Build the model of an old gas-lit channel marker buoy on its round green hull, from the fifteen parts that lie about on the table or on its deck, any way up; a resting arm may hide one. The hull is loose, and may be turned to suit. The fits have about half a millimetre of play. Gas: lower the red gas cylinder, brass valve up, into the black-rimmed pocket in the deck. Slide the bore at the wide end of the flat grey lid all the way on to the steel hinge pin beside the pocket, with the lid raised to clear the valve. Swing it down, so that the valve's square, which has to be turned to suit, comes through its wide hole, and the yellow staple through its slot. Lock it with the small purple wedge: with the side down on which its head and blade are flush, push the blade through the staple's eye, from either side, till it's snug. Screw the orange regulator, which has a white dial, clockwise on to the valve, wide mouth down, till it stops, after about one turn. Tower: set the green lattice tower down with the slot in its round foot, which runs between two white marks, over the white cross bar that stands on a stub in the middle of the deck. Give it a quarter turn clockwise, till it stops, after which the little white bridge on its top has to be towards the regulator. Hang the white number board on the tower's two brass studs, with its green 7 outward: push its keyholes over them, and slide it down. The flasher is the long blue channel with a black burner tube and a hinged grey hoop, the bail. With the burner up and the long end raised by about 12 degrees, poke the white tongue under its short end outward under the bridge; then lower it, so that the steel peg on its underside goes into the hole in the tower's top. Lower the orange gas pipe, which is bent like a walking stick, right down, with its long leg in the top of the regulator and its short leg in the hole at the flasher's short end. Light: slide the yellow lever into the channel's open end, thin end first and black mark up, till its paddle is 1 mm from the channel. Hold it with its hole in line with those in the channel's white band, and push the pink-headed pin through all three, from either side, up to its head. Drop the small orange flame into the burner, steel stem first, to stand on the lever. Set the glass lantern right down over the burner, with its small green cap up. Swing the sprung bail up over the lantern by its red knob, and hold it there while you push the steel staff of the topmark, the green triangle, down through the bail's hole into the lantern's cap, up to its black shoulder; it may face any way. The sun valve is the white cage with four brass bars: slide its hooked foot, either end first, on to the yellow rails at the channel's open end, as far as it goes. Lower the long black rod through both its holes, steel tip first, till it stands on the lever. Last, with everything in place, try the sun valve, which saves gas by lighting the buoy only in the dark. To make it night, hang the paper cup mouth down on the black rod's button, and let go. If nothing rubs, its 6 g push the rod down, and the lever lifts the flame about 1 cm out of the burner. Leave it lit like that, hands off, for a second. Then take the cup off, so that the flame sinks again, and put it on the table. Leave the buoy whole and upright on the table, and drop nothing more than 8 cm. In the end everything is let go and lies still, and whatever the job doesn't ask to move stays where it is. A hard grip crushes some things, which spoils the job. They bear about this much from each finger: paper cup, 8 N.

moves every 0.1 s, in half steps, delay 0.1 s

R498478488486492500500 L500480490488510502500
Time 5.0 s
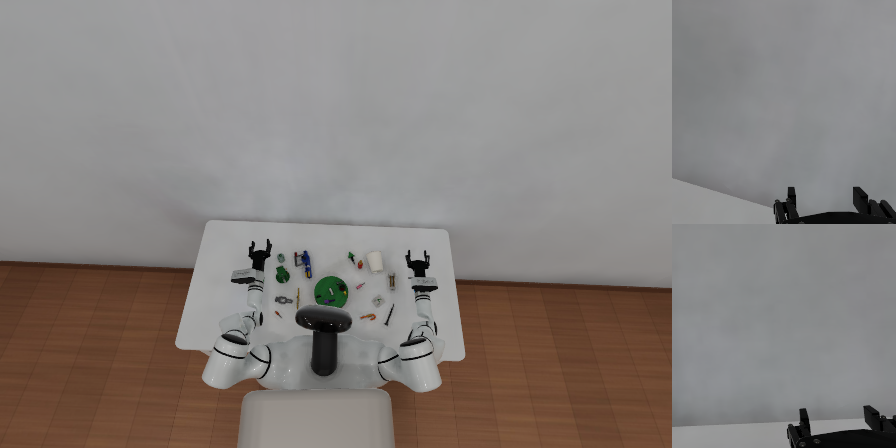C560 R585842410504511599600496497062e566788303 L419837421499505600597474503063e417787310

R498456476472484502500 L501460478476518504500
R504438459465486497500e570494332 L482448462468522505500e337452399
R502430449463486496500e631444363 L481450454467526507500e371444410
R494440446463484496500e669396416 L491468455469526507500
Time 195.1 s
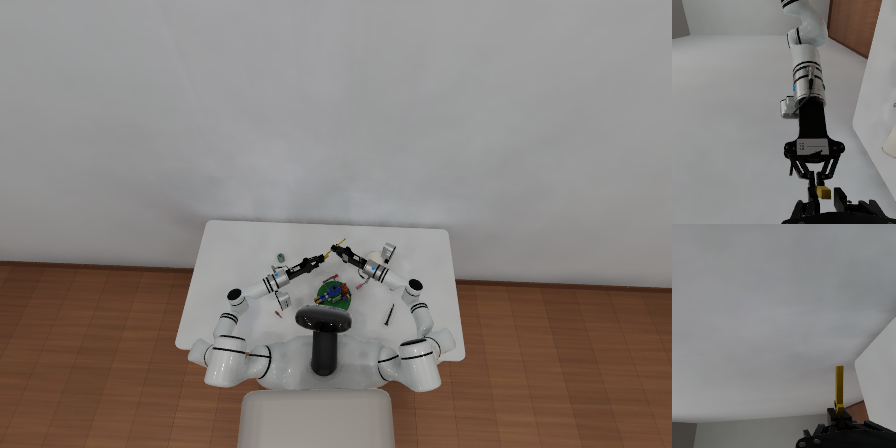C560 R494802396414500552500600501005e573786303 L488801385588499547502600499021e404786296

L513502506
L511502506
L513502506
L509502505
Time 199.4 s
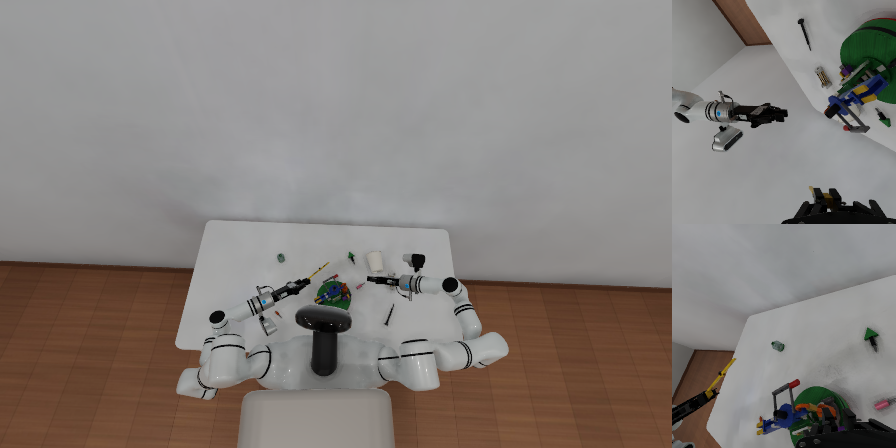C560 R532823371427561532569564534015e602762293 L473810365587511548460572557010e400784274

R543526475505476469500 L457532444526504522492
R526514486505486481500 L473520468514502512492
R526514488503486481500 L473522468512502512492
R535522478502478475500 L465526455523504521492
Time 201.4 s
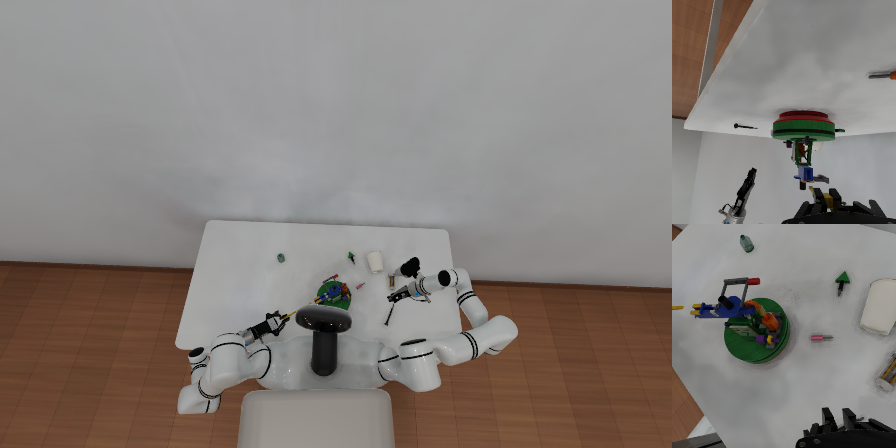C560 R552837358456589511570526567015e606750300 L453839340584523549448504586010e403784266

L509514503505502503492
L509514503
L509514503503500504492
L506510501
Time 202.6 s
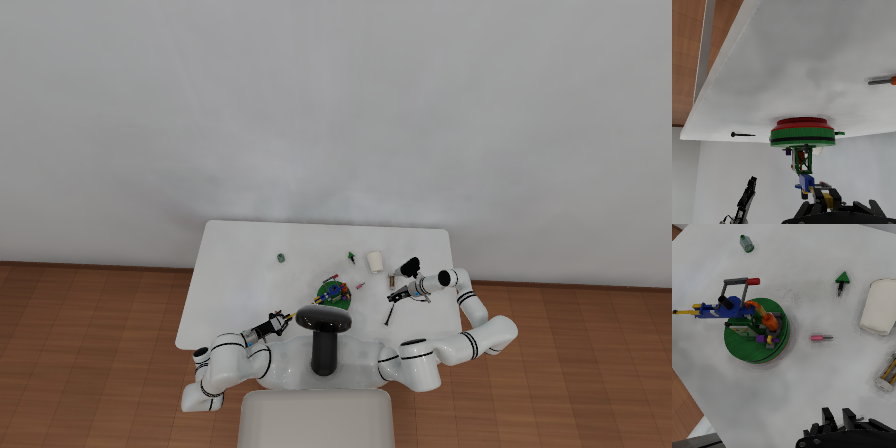C560 R552837358456589511570526567015e606750300 L456843341583524550449500586010e405785268

L509498505
L509498505
L507498505
L507498505
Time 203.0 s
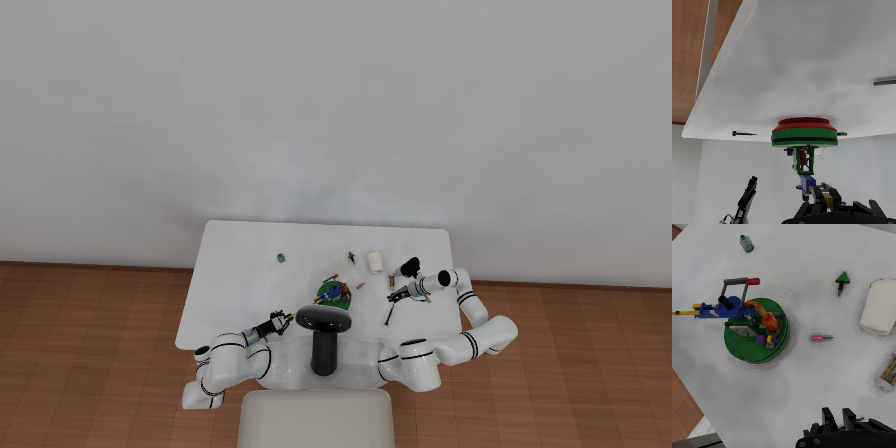C560 R552837358456589511570526567015e606750300 L457843342584524549449501586010e405785269

L509498505
L513498506
L513500506
L507500503
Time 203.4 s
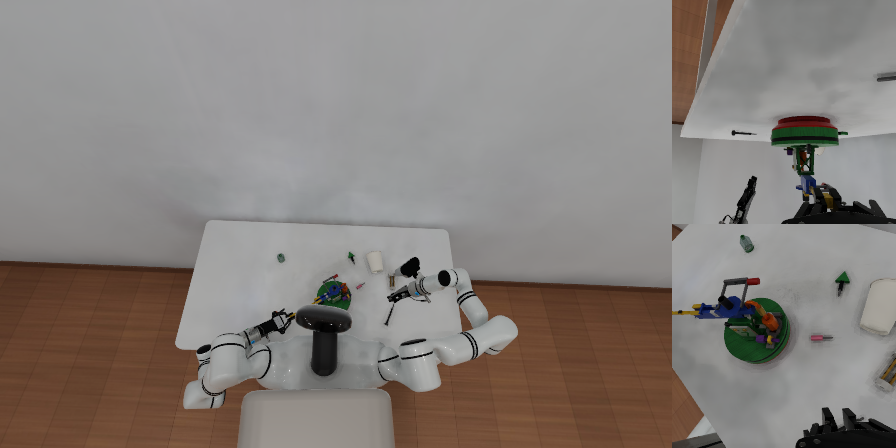C560 R552837358456589511570526567015e606750300 L458843343584524549449501586010e406786269

hold
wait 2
L513498508
L524498514
L531498518
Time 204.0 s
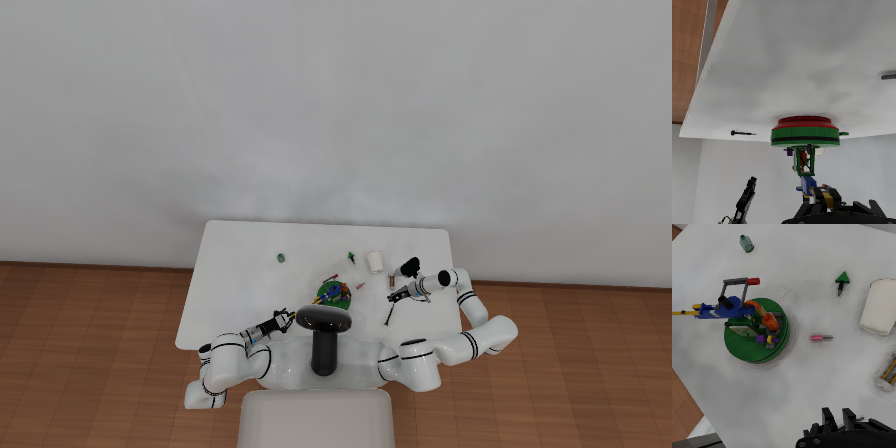C560 R552837358456589511570526567015e606750300 L460843344584524549449501586010e407786269

L531500518
L531498518500498500492
L531498518
L529498516e501502506
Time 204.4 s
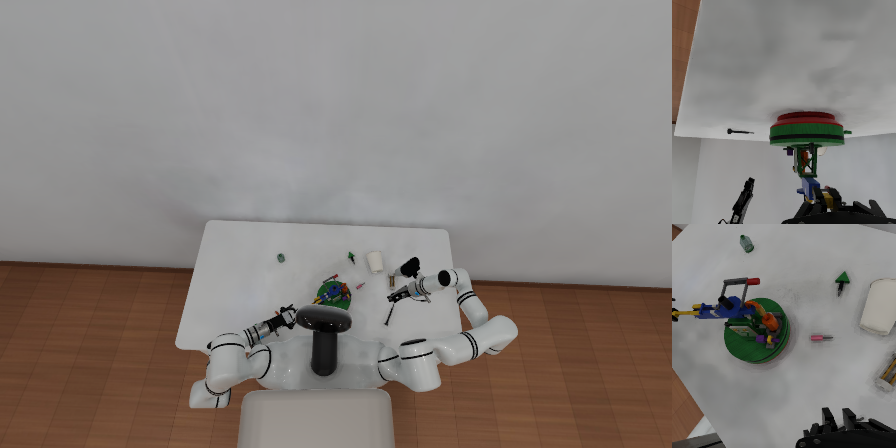C560 R552837358456589511570526567015e606750300 L467843348584524549449501586010e409787269

L529498518e497502509
L523498517
L522498513
L520498511
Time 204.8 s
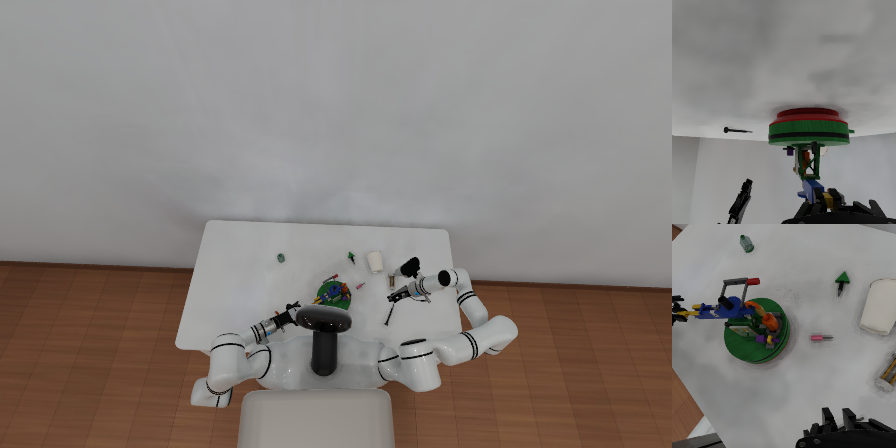C560 R552837358456589511570526567015e606750300 L472843351583524550448502586010e410788270

L511498506
L511498506
L513500506e489498508
L515498508e487498508
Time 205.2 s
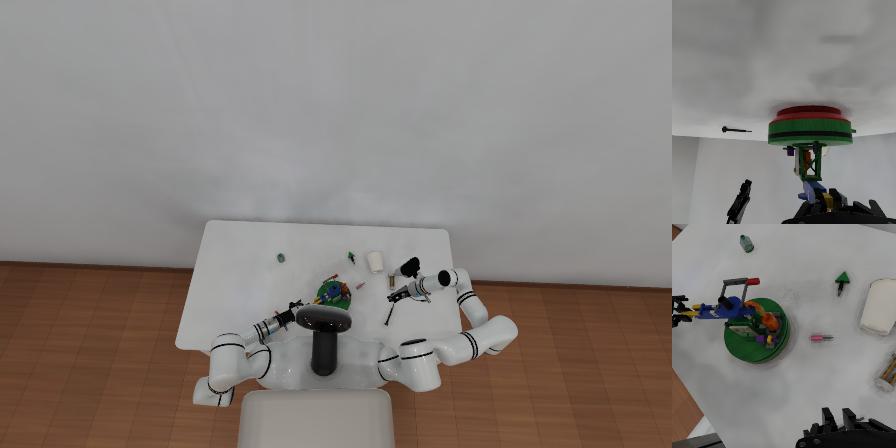C560 R552837358456589511570526567015e606750300 L475843352583524550448502586010e411788271

L507498509
L509498507
L507498505
L504498501
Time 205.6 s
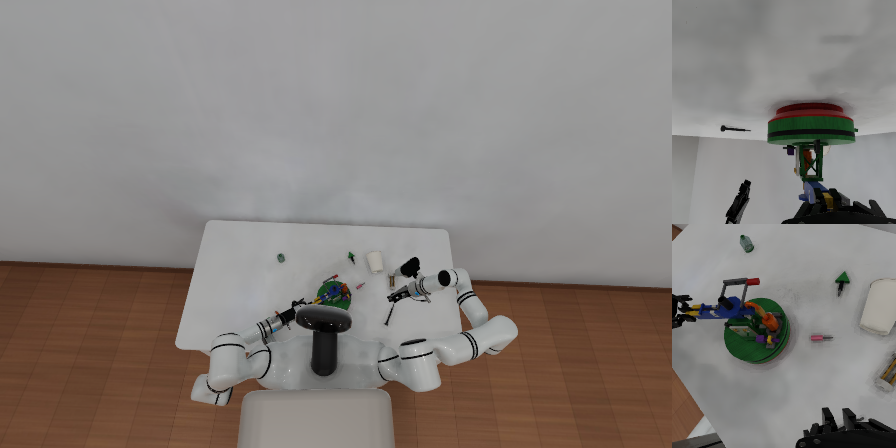C560 R552837358456589511570526567015e605750300 L477843353583524550448501586010e410788272

hold
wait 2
R489510508491514497508
R480520515485530494508
R471520523485530496505
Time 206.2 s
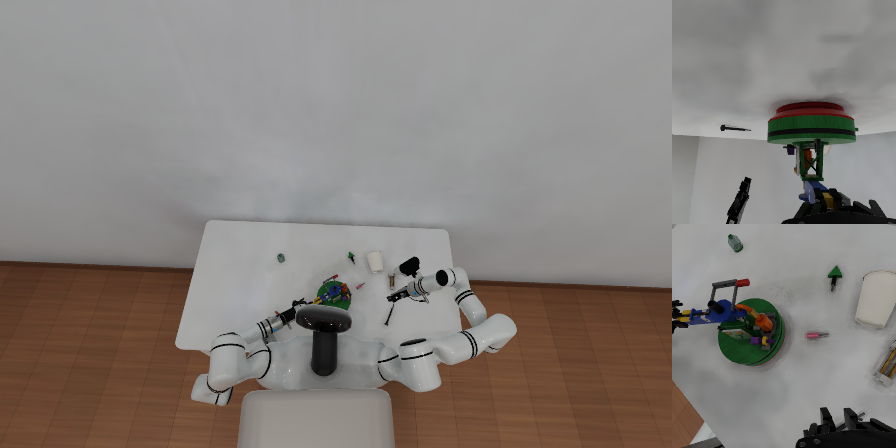C560 R551839359459591510576528558020e605750302 L477843354583524550449501586010e410788272

R471518521485528496500
R473520520485530494500
R473522520487530492500
R473522520487532494500
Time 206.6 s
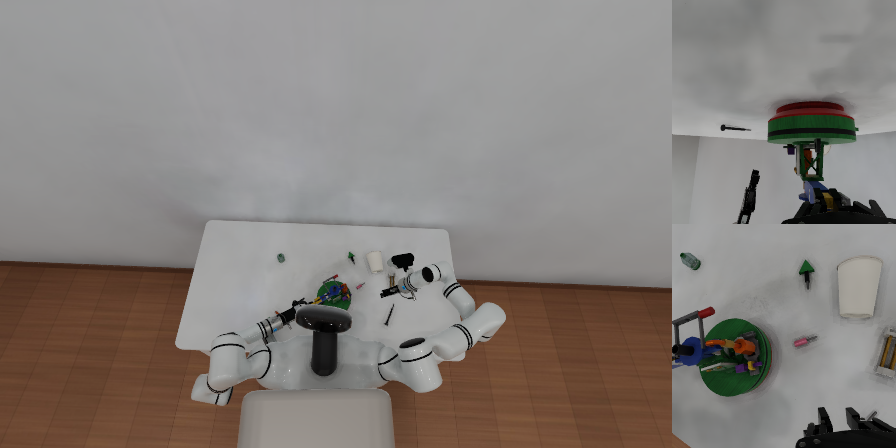C560 R547843363465593509589530534023e601752310 L477842354583524550449501586010e410788272

R470520519487532494500
R472522518487532492500
R470522519487530494500
R470522519489530494500
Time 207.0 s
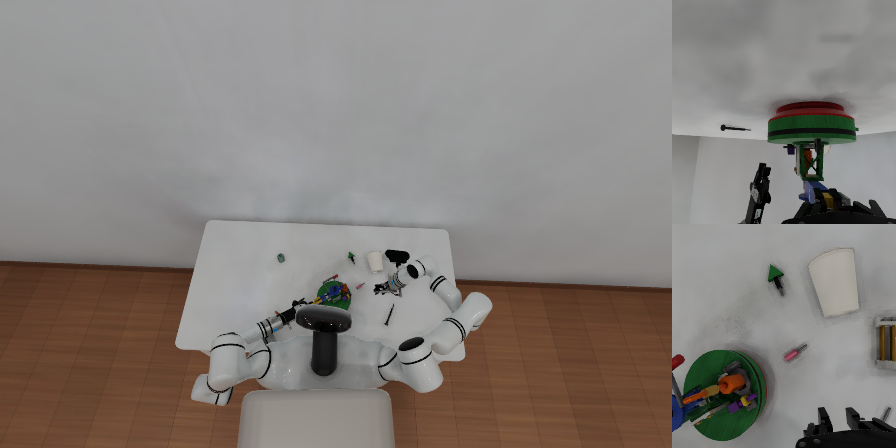C560 R542848367473596508596527506023e594755319 L477842354583524550449501586010e410788272

R472522516489532492500
R470522517489532494500
R470522517489534494500
R472524516491534491500
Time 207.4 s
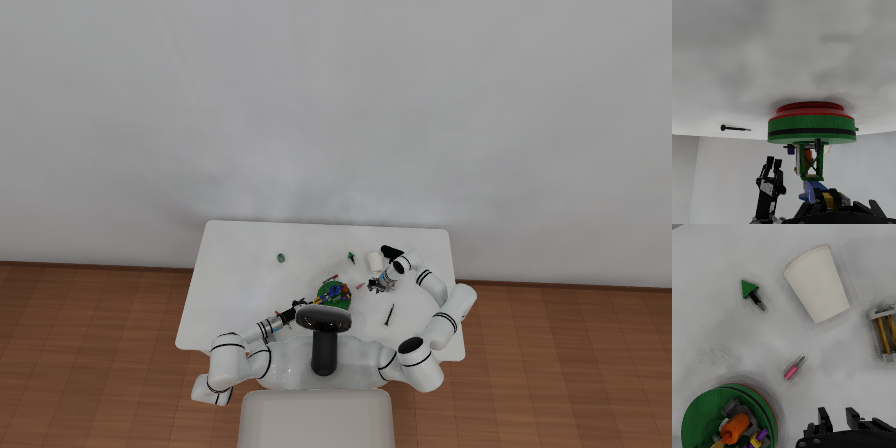C560 R537853371480598506595521478023e586758326 L477842354583524550449501586010e410788272

R472522516491532491500
R472522514491532491500
R472524516493534491500
R470524515493534491500
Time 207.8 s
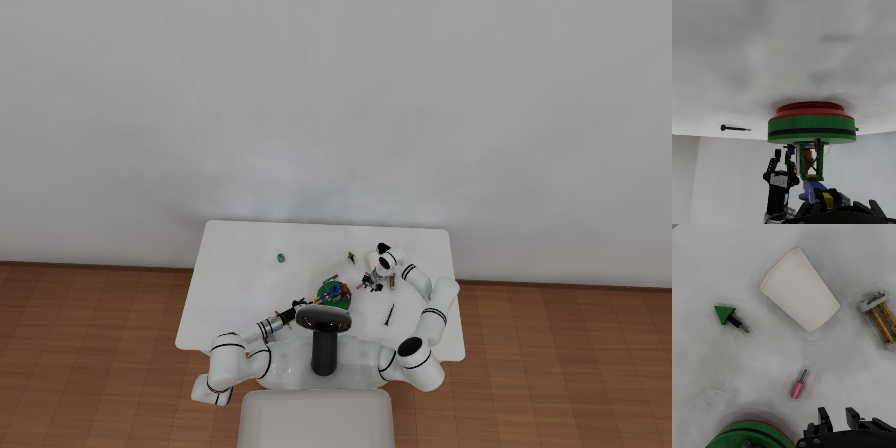C560 R533857375487599504586513451023e575760332 L477842354583524550449501586010e410788272

R472524514493534491500
R474522512493530493500
R477518510495526493500
R481514509497522492500
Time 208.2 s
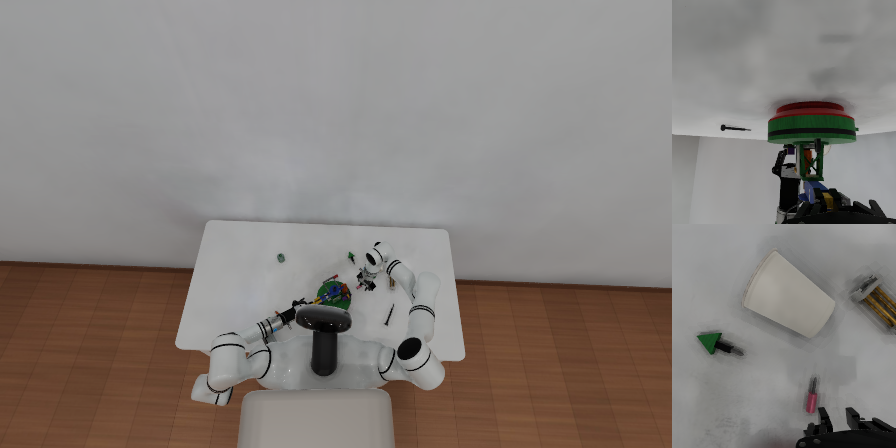C560 R528862378494600502572506431023e564762336 L477842354583524550449501586010e410788272

R486506504497510496500
R488506502498508498500
R490508503497512496500
R486510504497514496500
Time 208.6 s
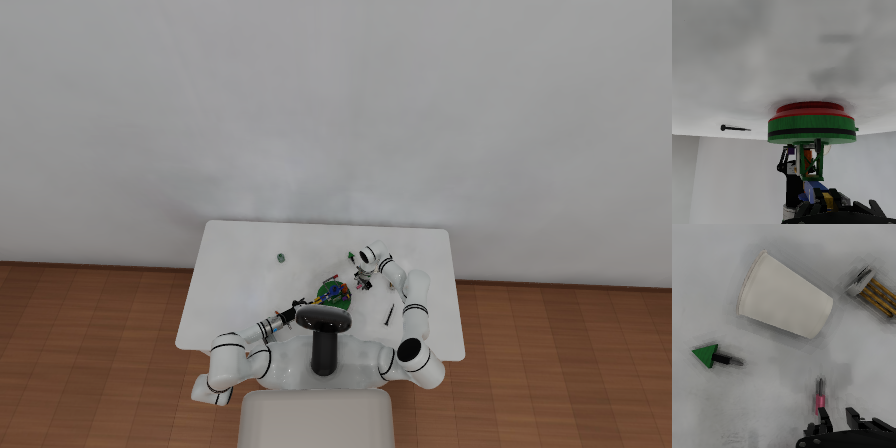C560 R526864379497600501564502424023e556762338 L477842354583524550449501586010e410788272

R485508506498514498500
R487508506497514496500
R490506503500508498500
R492502499
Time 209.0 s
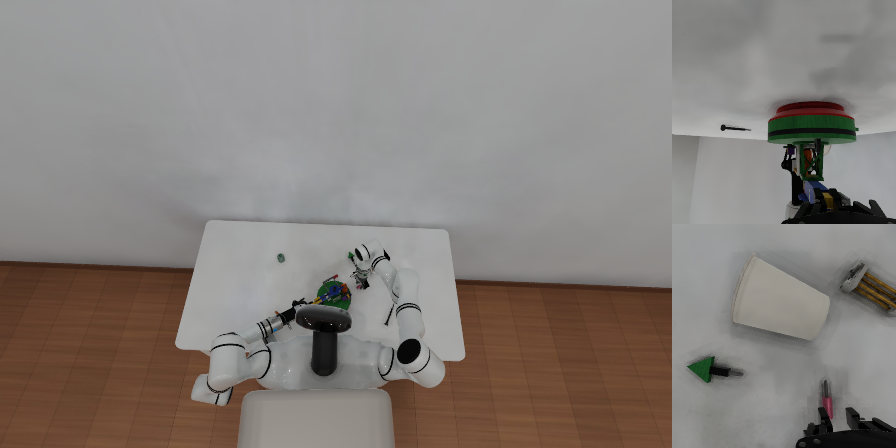C560 R525865381500600500557500418023e549762339 L477842354583524550449501586010e410788272

hold
hold
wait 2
R500512498
R500520498
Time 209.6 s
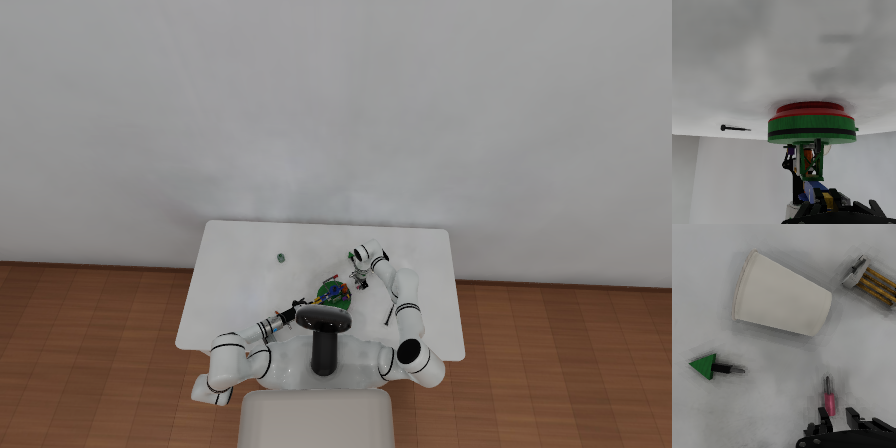C560 R524866381499600500556500417023e548762339 L477842354583524550449501586010e410788272

R498520498498502498500
R496516499
R494514499
R496508499
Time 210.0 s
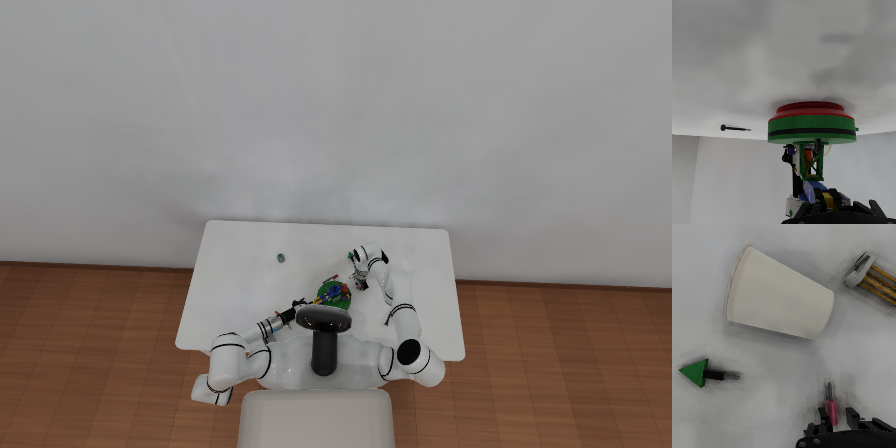C560 R525870381501600499556499417023e543763338 L477842354583524550449501586010e410788272

R496508499
R496512501
R496512499
R496506499500500500476e498502498
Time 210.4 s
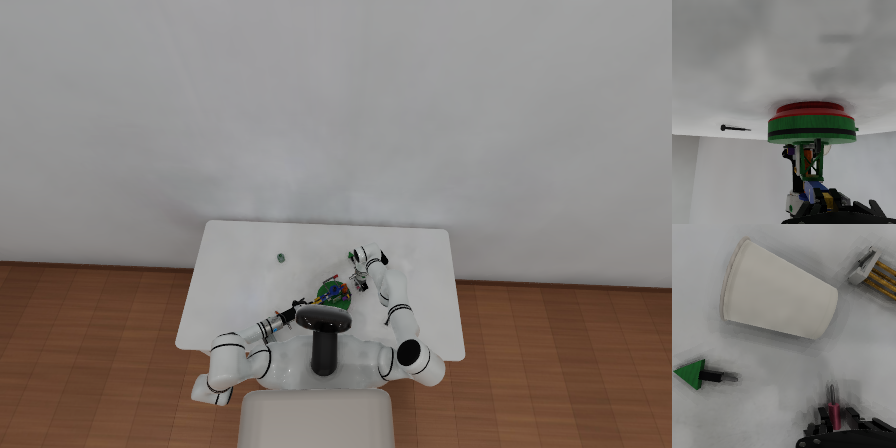C560 R525872381501600499556499417023e540763338 L477843354583524550449501586010e410788272

R496502499500500500476e508502499
R498500500500500500488e510502500
R498500500500500500490e512502500
R498500500500500500490e514502500
